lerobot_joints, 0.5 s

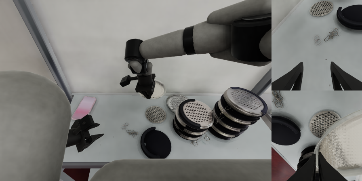R joints -82 1 -90 -72 46 73 -37, 472 -7 172, -2 -22 -98, 97 -25 3, 4. L joints -26 89 -76 -115 20 -28 -2, 339 202 108, 52 -67 -52, -85 -49 -22, 43. Torso joints 709. Base. Camera 65 63 618, 71 -2 -71, -1 -100 2
{"right_j1.pos": -82.4, "right_j2.pos": 1.2, "right_j3.pos": -89.8, "right_j4.pos": -72.2, "right_j5.pos": 45.8, "right_j6.pos": 73.0, "right_j7.pos": -37.3, "right_grip.pos": 4, "left_j1.pos": -25.7, "left_j2.pos": 89.3, "left_j3.pos": -75.5, "left_j4.pos": -114.5, "left_j5.pos": 19.6, "left_j6.pos": -27.9, "left_j7.pos": -1.9, "left_grip.pos": 47, "t1.pos": 709.5, "forward.pos": 0.0, "left.pos": 0.0, "turn_left.pos": 0.0}

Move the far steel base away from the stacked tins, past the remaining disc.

{"right_j1.pos": -77.6, "right_j2.pos": -6.6, "right_j3.pos": -93.0, "right_j4.pos": -65.1, "right_j5.pos": 43.0, "right_j6.pos": 68.7, "right_j7.pos": -36.0, "right_grip.pos": 0, "left_j1.pos": -20.1, "left_j2.pos": 90.9, "left_j3.pos": -67.8, "left_j4.pos": -117.6, "left_j5.pos": 5.6, "left_j6.pos": -26.6, "left_j7.pos": 3.5, "left_grip.pos": 49, "t1.pos": 709.5, "forward.pos": 0.1, "left.pos": 0.0, "turn_left.pos": -0.1}
